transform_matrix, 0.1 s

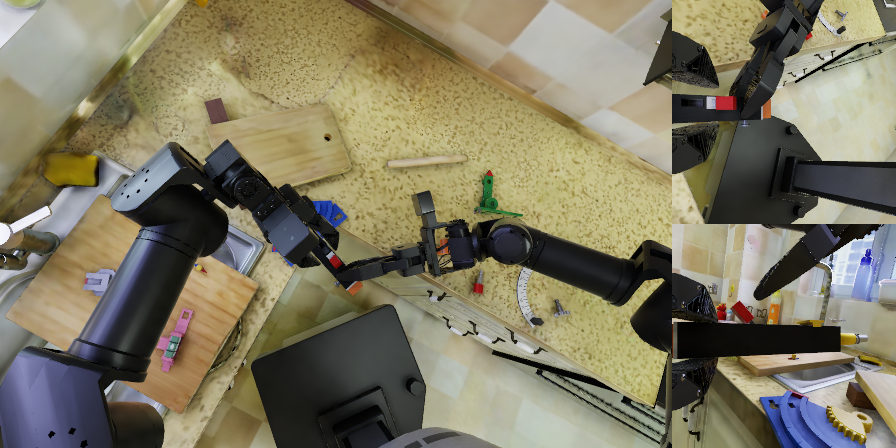R 355 -37 107, 14 98 -16, 17 -18 -97, 32. L 402 -11 168, -53 -39 -75, -35 91 -22, 34. Camera 363 79 799, 13 -20 -97, -36 -92 14
right matrix: 0.977 0.166 0.136 0.355 -0.106 -0.178 0.978 -0.037 0.186 -0.970 -0.156 0.107; gripper: 0.032
left matrix: -0.768 -0.355 -0.533 0.402 -0.147 0.908 -0.393 -0.011 0.623 -0.224 -0.750 0.168; gripper: 0.034

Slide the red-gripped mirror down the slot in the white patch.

right matrix: 0.977 0.166 0.136 0.355 -0.106 -0.178 0.978 -0.037 0.187 -0.970 -0.156 0.107; gripper: 0.000
left matrix: -0.770 -0.352 -0.531 0.413 -0.142 0.907 -0.396 -0.005 0.622 -0.229 -0.749 0.182; gripper: 0.037
